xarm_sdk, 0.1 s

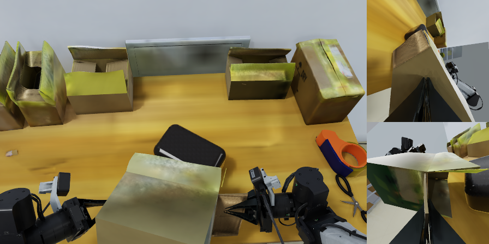R 152 -99 151, 2 99 -11, 89 -7 -46, 2. L 161 184 201, 49 -77 -41, 2 -46 89, 5. Camera -48 22 880, 52 -3 -85, -5 -100 0
right.set_servo_cartesian([152.4, -98.6, 151.4, -103.2, -62.1, 10.6])
right.set_gripper_position(18)
left.set_servo_cartesian([160.7, 184.0, 201.2, 115.0, -12.2, 27.0])
left.set_gripper_position(39)

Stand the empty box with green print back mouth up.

right.set_servo_cartesian([132.3, -91.6, 190.7, -129.5, -77.0, 35.0])
right.set_gripper_position(0)
left.set_servo_cartesian([145.1, 192.0, 185.3, 114.7, -11.6, 27.0])
left.set_gripper_position(41)
